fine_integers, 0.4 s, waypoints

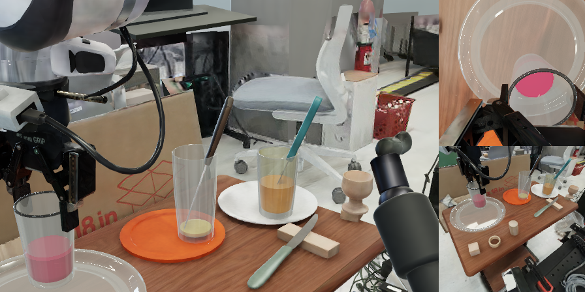R 645 180 118, 0 1 -100, 97 26 0, 68. Camera 72 489 434, 65 -68 -35, -72 -69 0
64467,18033,11795,-19043,-24889,-70,6761

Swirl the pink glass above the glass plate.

64063,19479,10726,-19096,-24880,33,5265
